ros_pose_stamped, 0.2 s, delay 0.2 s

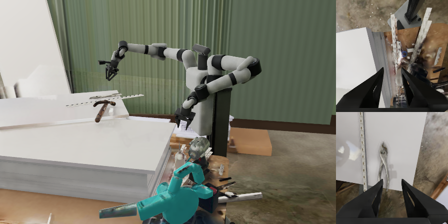R 483 -484 340, 43 4 -90, 11 -99 1, 44. L 217 253 220, 6 -23 -97, -78 59 -19, 42. Camera 826 1701 880, -32 -88 -34, -94 34 0
right_pose: {position: {x: 0.4832, y: -0.4836, z: 0.3396}, orientation: {x: -0.974, y: -0.057, z: -0.219, w: 0.006}}
right_gripper: {position: 0.0444}
left_pose: {position: {x: 0.2172, y: 0.2529, z: 0.2198}, orientation: {x: 0.435, y: -0.892, z: 0.116, w: 0.022}}
left_gripper: {position: 0.0416}

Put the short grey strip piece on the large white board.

right_pose: {position: {x: 0.4833, y: -0.4833, z: 0.3398}, orientation: {x: -0.974, y: -0.057, z: -0.220, w: 0.006}}
right_gripper: {position: 0.0449}
left_pose: {position: {x: 0.1763, y: 0.2917, z: 0.1896}, orientation: {x: 0.439, y: -0.891, z: 0.117, w: 0.014}}
left_gripper: {position: 0.0424}
